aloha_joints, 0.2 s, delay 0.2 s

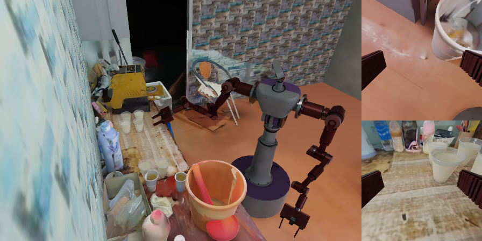R joints 111 -63 -51 -107 11 61 10, 536 -787 130, 70 -58 -41, -64 -77 0, 92. L joints 75 89 -77 -82 9 46 -17, 522 394 -263, 58 -1 -81, -1 -100 1, 92. Base. Head -55 40. Camera 1663 391 1240, -65 -51 -56, -62 78 0
[1.300, 1.553, -1.344, -1.436, 0.155, 0.796, -0.297, 1.00, 1.944, -1.101, -0.896, -1.875, 0.199, 1.071, 0.166, 1.00, 0.000, 0.000, 0.000, -0.964, 0.700]

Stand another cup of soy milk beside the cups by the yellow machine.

[1.300, 1.553, -1.344, -1.436, 0.155, 0.796, -0.297, 1.00, 2.002, -1.134, -1.055, -1.910, 0.232, 1.082, 0.137, 1.00, 0.000, 0.000, 0.000, -0.963, 0.699]
